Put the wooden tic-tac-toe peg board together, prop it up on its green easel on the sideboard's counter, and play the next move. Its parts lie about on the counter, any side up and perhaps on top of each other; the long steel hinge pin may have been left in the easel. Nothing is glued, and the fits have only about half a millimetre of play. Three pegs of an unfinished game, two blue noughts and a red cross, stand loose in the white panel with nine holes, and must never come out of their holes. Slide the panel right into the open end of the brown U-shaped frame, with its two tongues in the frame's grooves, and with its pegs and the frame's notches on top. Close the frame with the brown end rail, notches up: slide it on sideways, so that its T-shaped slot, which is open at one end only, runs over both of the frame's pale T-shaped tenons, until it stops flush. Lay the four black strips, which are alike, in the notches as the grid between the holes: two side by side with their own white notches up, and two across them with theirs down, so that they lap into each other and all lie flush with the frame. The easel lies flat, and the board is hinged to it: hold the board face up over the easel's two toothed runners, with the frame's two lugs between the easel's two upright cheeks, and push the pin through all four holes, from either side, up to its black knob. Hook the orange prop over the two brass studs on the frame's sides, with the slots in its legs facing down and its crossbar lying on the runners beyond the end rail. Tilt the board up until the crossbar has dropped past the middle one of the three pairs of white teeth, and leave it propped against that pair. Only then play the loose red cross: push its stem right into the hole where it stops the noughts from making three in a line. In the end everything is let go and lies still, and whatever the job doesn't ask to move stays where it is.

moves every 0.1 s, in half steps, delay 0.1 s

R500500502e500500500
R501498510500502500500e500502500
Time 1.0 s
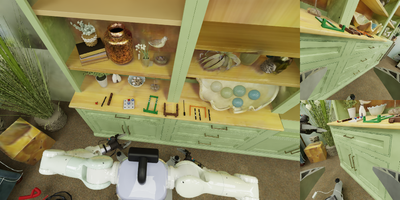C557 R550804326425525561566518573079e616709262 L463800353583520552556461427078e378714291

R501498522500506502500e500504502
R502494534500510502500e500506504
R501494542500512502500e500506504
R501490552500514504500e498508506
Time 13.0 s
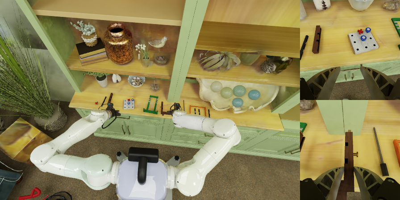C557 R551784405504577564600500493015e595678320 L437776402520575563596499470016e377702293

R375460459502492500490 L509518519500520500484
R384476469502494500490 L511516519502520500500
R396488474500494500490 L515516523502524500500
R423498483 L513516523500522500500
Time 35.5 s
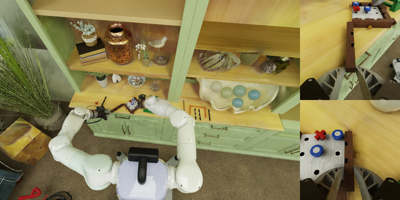C557 R481798432461577550579500562016e549698342 L421802410559566546563499422015e385715308

L506502506
L506500506
L506500508
L508500508
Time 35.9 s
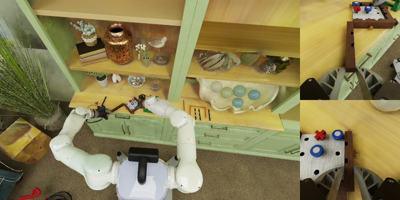C557 R481798432461578550579500562016e549698342 L422802412559566546562499422015e385715309

L508500508
L506500506
L504500504
hold
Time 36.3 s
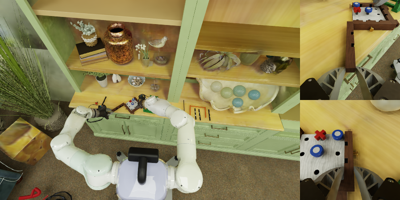C557 R481798432461578550579500562016e549698342 L423802412559566546563499422015e386716310

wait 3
L513500509
L523502519
L534500526
L536500528
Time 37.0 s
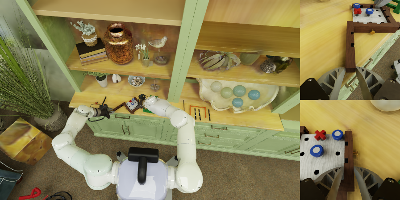C557 R481798432461578550579500562016e549698342 L427802416559566546563499422015e388717312

L538498530
L538498530
L538498532
L538498532
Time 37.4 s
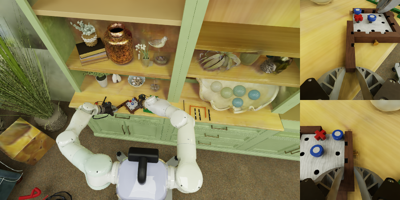C557 R481798432461578550579500562016e549698342 L434802421559566546563499422015e391718317

L538498530
L538498530
L534498528
L531498524
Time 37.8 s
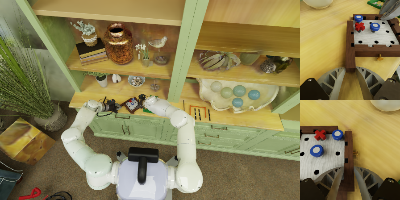C557 R481798432461578550579500562016e549698342 L441802427559566546563499422015e396720322

L517498515500500498514
L506498506500500498507
hold
hold
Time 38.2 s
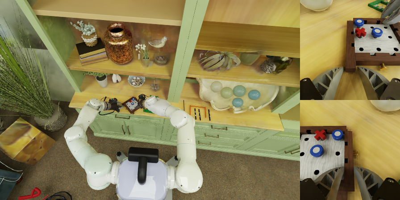C557 R481798432461578550579500562016e549698342 L443802429559566546563499422022e398720324

hold
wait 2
L490498493
L481496483
L483498487500500500478
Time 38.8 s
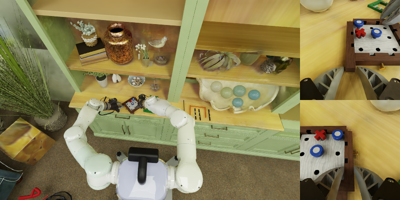C557 R481798432461578550579500562016e549698342 L442802427559566546562499422022e397720323

L492500494500500500478
L500500498500500500490
hold
hold
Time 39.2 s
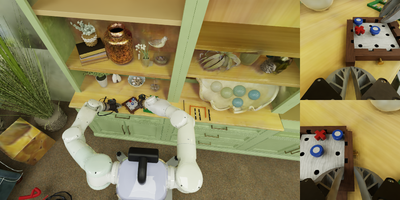C557 R481798432461578550579500562016e549698342 L441802427559566546562499422000e396720322

hold
L504500506
L509500510
L515500511
L515500513
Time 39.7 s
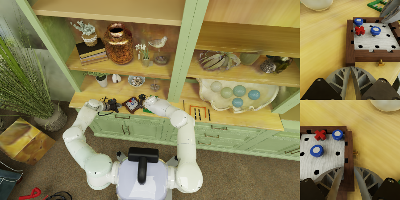C557 R481798432461577550579500562016e549698342 L442802428559566546563499422000e397720323

L513498511
L513498509
L506500506
L504500504
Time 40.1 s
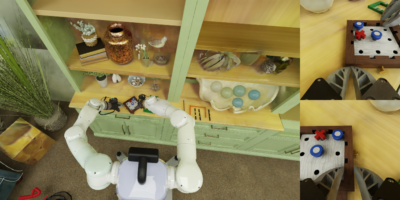C557 R481798432461577550579500562016e549698342 L444802429559566546563499422000e398720324

hold
hold
L492496492
L481492485
L479494485
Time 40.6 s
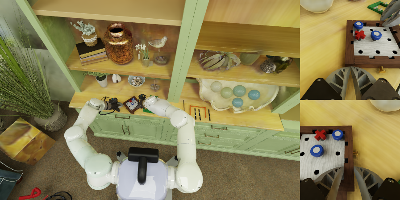C557 R481798432461577550578500562016e549698342 L443801428559566547562499422000e397720323

L477482481
L476466475
L479472485
L488486497
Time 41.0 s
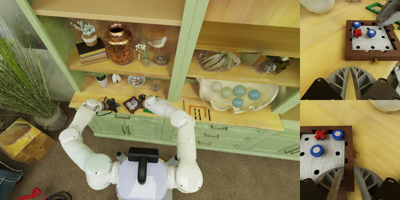C557 R481798432461577549578500562016e549698342 L439797425559566547563499422000e393717320

hold
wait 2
R500500500500500498514
R500500500500500498509
R500500500500500500507
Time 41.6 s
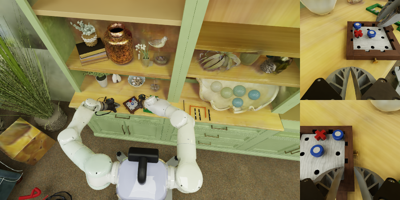C557 R480798432461578549578500562025e549698342 L438796425559566546563499422000e392717319

R504500502
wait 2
R506484496
R510468491
R511452487
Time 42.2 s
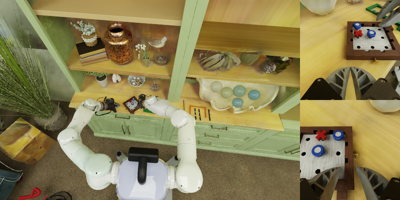C557 R482795432461577550579500562025e551695342 L438796425559566546563499422000e392717319

R513448481
R527464482500504500500
R541484482498508500500
R567498476498512500500
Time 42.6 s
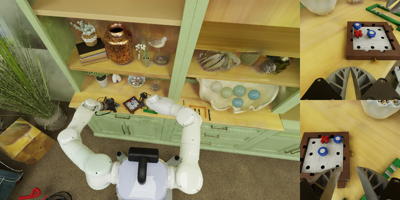C557 R487788428463578551580500559025e559688340 L438796425559566546563499422000e392717319

R587502473500514500500
R585506473500514500500
R571506476500512500500
R557504481500508500500
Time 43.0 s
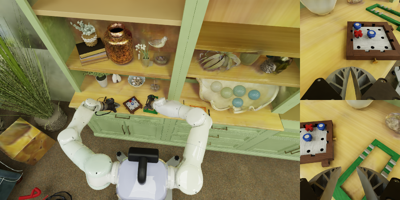C557 R503788424468577554586500551025e570685337 L438796425559566546563499422000e392717319

R553506483500508500500
R563504480500510500500
R573504476500512500500
R567504480500512500500
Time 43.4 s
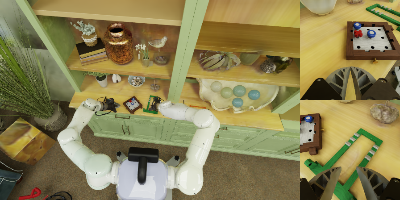C557 R516789421471577557590500545025e578683333 L438796425559566546563499422000e392717319

R551504483498508500500
R557504483500508500500
R571504480500512498500
R569506478500512498500
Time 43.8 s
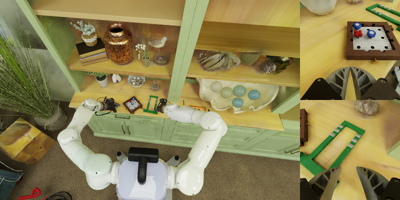C557 R528790417476577559593500538025e586682328 L438796425559566546563499422000e392717319

R555504481500510500500
R555504481500510500500
R561504480500510500500
R565504480500510500500
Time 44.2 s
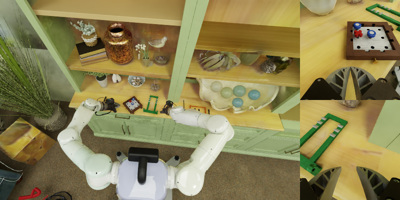C557 R540790414480577560595500531025e592681323 L438796425559566546563499422000e392717319

R569504480500512500500
R561504482500510500500
R551504483500508500500
R559504480500510500500
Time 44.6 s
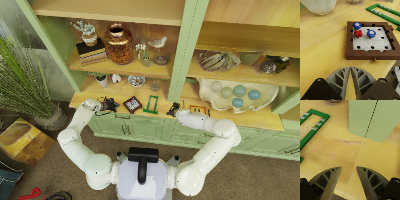C557 R552791410485577562597500524025e599681316 L438796425559566546563499422000e392717319

R573504478500512500500
R567504480500512500500
R551502483500510500500
R555502483500510500500
